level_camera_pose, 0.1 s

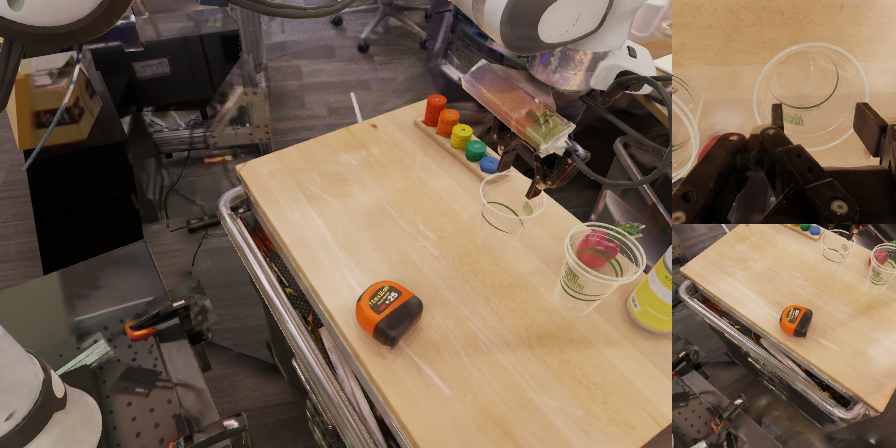R 257 455 498, -1 100 2, -48 -3 88, 55. Camera 595, 0 74 67, 100 0 0
R564614375499600502452497588055

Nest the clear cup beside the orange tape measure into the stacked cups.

R564615375500600500454500589055
